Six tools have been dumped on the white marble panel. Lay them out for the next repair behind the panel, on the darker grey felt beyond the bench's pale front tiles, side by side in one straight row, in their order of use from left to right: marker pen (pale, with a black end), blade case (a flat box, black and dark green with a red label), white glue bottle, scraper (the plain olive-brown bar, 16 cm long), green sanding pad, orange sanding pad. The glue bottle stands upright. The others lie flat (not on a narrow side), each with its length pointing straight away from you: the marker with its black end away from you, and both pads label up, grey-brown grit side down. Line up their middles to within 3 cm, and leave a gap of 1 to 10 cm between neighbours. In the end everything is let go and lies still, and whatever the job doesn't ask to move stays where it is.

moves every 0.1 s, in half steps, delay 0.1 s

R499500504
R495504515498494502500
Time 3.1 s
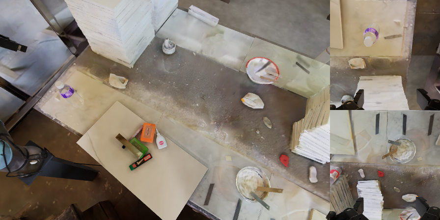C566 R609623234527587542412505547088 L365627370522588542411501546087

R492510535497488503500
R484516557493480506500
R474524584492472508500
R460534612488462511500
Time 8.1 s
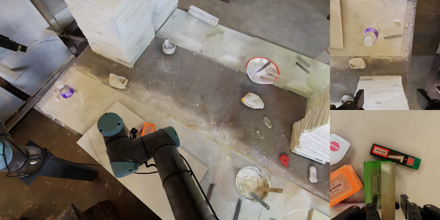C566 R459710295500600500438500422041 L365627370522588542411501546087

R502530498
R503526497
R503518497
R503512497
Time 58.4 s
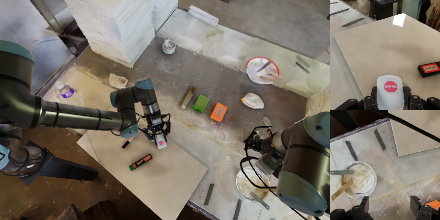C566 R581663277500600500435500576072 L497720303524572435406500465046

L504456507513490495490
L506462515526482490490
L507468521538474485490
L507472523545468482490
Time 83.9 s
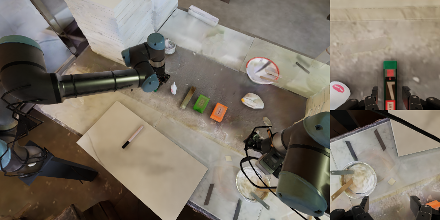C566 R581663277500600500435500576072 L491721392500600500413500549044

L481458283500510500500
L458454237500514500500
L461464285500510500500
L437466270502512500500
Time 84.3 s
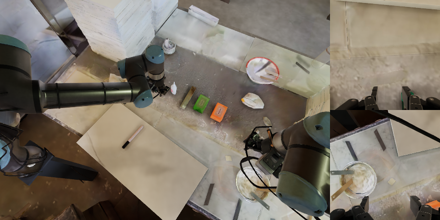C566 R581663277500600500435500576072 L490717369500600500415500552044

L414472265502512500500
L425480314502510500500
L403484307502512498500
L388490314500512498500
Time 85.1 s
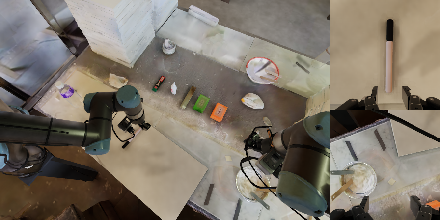C566 R581663277500600500435500576072 L468713320500600501420500560044

L457500454
L476500477
L490498490
L495498495
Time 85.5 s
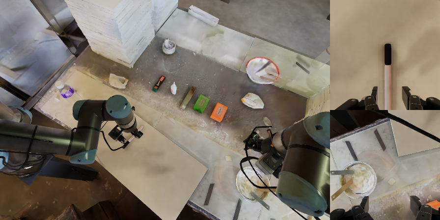C566 R581663277500600500435500576072 L462713313500600501421500561044

hold
hold
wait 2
L500510500500500500491
L502522500500500500491
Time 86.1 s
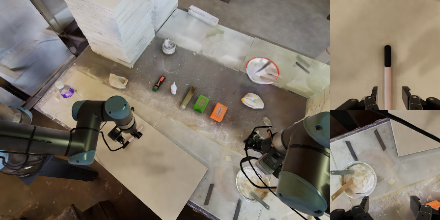C566 R581663277500600500435500576072 L461713313500600501421500562044

L502530500500500500491
L502538500
L502536500500500500495
L502532500
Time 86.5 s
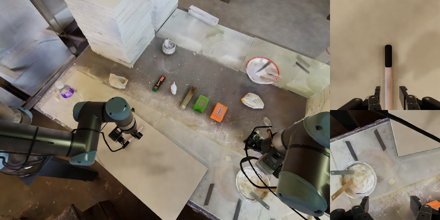C566 R581663277500600500435500576072 L461716313501600501421500562035

L500528500
L500524500
L500522500
L500522500
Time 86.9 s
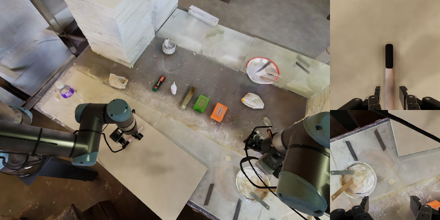C566 R581663277500600500435500576072 L462719313501600501421500562036

L500522500
L500518500
L500512500
L498508500500500500464
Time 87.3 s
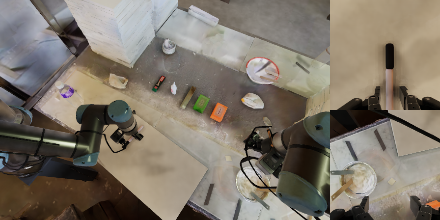C566 R581663277500600500435500576072 L462721312501600501421500562036

L498506500500500500464
L498504500500500500464
hold
L500502500500500500471
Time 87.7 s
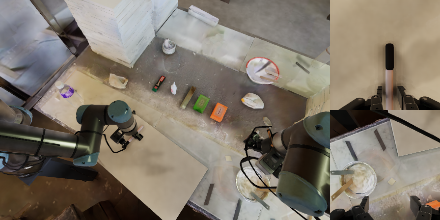C566 R581663277500600500435500576072 L462722312501600501421500562022

L500502500500500502485
L500502500500500502488
L500502500500500502488
L500502500500500502488
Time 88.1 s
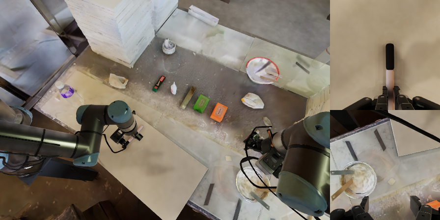C566 R581663277500600500435500576072 L462722312501600501421500562012

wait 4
L500490500
L500478500
L500466500
L500456500
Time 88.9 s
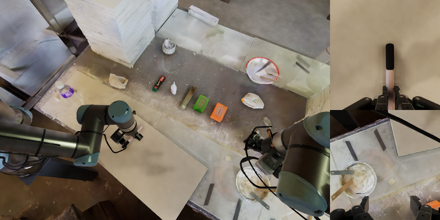C566 R581663277500600500435500576072 L461721313500600501421499562012

L502462500
L502472500500470498490
L502482500500438498490
L502490500500400498490
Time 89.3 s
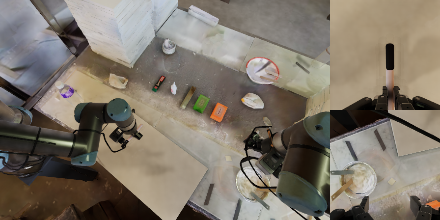C566 R581663277500600500435500576072 L461717313500600501419500559012

L502494500500370498490
L500496500500350498490
L500496500500338498490
L500496500500332498490
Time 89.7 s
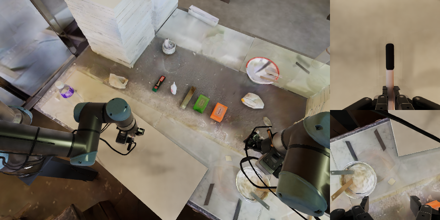C566 R581663277500600500435500576072 L462717312501600501401500514012

L500498500498330498490
L500498500498328498490
L500498500498328498490
L500498500498338498490
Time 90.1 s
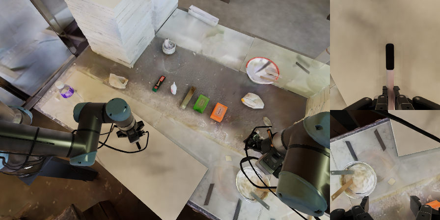C566 R581663277500600500435500576072 L462716312501600501415501447012

L500498500500348498490
L500498500500388498490
L500498500500426500490
L500498500500458500490
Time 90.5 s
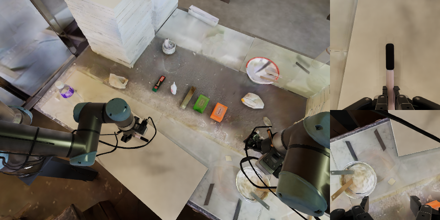C566 R581663277500600500435500576072 L462716312501600501462501407012

L500498500500480500490
L500498500500490500490
hold
hold
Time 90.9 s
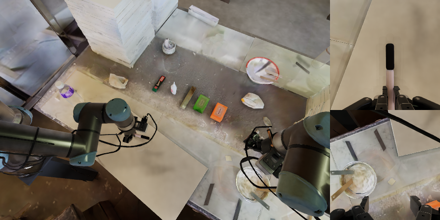C566 R581663277500600500435500576072 L462716312501600501474501403012

hold
L507496511500494500490
L523496536500480500490
L546494576500460500490
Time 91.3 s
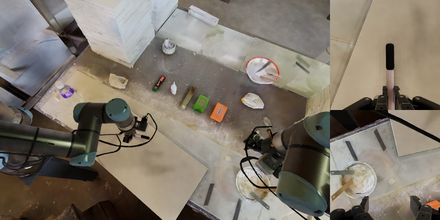C566 R581663277500600500435500576072 L462716313501600501476501403012

L570496628500434500490
L586500681498410500490
L594504731498390500490
L571506693498410500490
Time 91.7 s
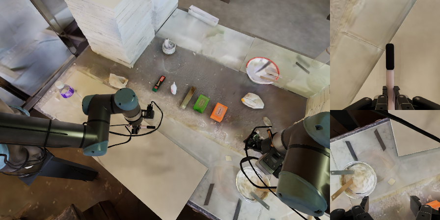C566 R581663277500600500435500576072 L469715326501600501500501400012

L563512724498402500490
L548518747498394500490
L534516702498416500490
L521520727498406500490
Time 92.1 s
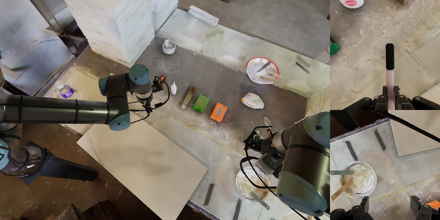C566 R581663277500600500435500576072 L478716352500600501540500409012

L505524737498404500490
L490528744500404500490
L480530728500410500490
L478526681500430500490
